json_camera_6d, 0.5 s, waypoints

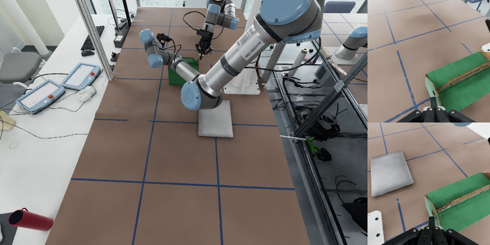R 120 -451 1325, -24 87 42, -88 -38 28, 0. L -122 -426 1308, 25 11 96, 88 38 -27, 0. Camera 1013, -1 -58 -82
{"right": {"position": [0.120, -0.451, 1.325], "rotation": [-0.406, 0.302, -0.863, -0.881, -0.380, 0.282], "gripper": 0.000}, "left": {"position": [-0.122, -0.426, 1.308], "rotation": [0.400, -0.917, 0.000, 0.882, 0.384, -0.274], "gripper": 0.000}}

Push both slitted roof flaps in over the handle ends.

{"right": {"position": [0.100, -0.451, 1.327], "rotation": [-0.404, 0.303, -0.863, -0.882, -0.378, 0.280], "gripper": 0.000}, "left": {"position": [-0.101, -0.423, 1.308], "rotation": [0.399, -0.917, 0.002, 0.882, 0.383, -0.275], "gripper": 0.000}}
